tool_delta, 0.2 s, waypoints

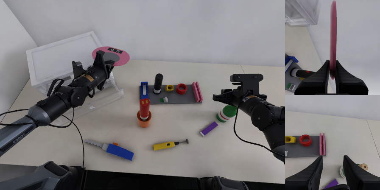R 347 457 300, 13 65 75, 99 -12 -7, 37. L -127 410 403, 37 30 88, 19 -95 24, 8. Camera 709, 1 85 53, 100 -1 0

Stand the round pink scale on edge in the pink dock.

R506480499504510488501 L460500515511487506492
